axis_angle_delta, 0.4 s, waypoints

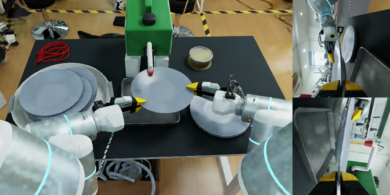R 694 -154 118, 43 88 -22, 3 23 97, 3. L 614 30 127, 44 -87 -22, -18 16 -97, 5. Camera 57 38 845, 63 -2 -78, -2 -100 1

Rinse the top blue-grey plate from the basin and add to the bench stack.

right position: -0.1 -2.5 -0.5; rotation: 0.57 -0.53 -0.62 0.3; gripper: 0.0
left position: -0.6 -2.5 -1.0; rotation: 0.28 -0.08 -0.96 1.2; gripper: 0.0
